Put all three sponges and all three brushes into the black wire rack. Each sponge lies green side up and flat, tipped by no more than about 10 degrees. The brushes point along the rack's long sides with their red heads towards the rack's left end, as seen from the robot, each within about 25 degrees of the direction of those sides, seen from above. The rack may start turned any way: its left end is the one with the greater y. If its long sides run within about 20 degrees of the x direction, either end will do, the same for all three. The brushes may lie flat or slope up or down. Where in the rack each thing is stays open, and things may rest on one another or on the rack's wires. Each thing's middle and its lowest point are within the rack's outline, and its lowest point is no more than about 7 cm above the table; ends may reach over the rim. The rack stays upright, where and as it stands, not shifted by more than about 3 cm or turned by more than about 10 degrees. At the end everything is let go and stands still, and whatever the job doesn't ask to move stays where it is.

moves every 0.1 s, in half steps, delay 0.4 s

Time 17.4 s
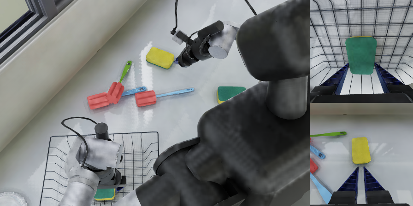C558 R522756462443574536553500585027e614694405 L458764329494600498600506504081e457672272

R503500504500500500513
hold
hold
hold
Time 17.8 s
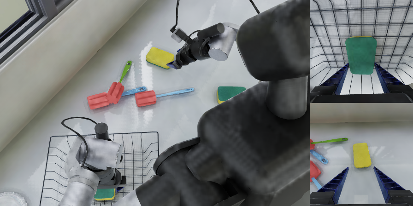C558 R518754462441570539555500584085e614695403 L458764329494600498600506504081e457672272

hold
hold
hold
hold
R488520510
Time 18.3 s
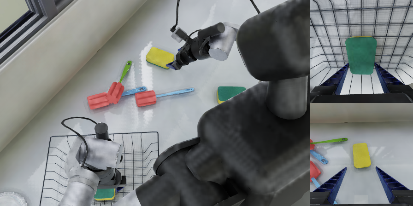C558 R518755462441570539555500584093e614695404 L458764329494600498600506504081e457672272

R473538521
R467546520
R467542522
R474532517
R482522511
R491512506502500500460
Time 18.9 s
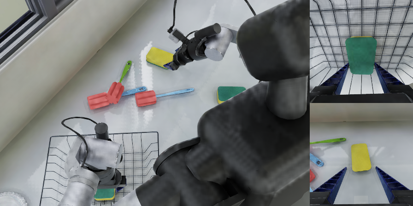C558 R515759465441570539555500584093e609694404 L458764329494600498600506504081e457672272

R496506499502500500460
R498502498500500500460
R495504497498500500463
R495484497500500500464
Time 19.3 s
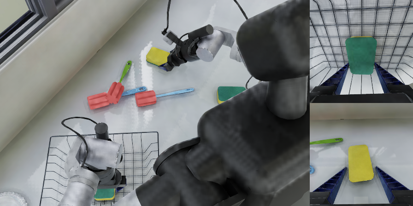C558 R511765469441570539555500583086e601693404 L458764329494600498600506504081e457672272

R495462497500500500464
R498446500500498500464
R498442502
R496462501
